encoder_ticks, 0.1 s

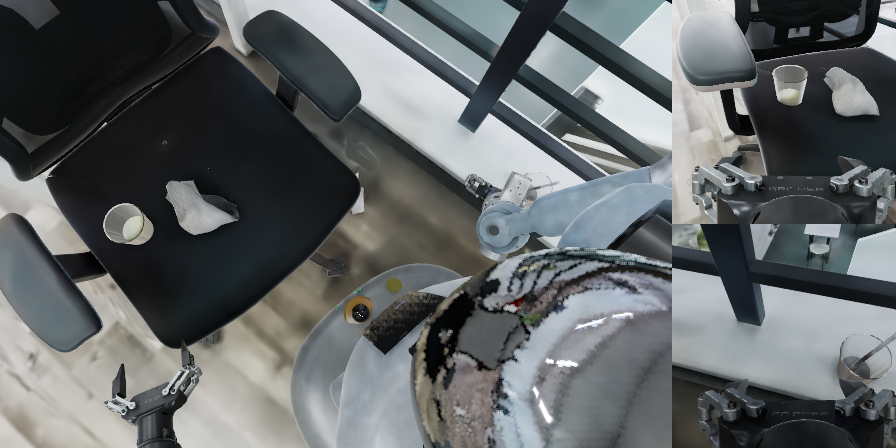R joints -77 27 -22 108 99 45 62, 161 -456 284, 28 -52 -81, -89 -46 -1, 98. L joints 108 -78 -72 -136 -16 33 42, 300 320 568, 78 -24 -58, -29 -96 0, 104. Camera 138 57 1385, 16 -13 -98, -63 -78 0
1174,2358,1792,3278,3178,2566,2754,98,3280,1161,1233,501,1870,2424,2522,104

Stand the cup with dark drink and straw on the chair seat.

1089,2357,1839,3251,3194,2579,2683,99,3280,1161,1233,501,1870,2424,2522,104
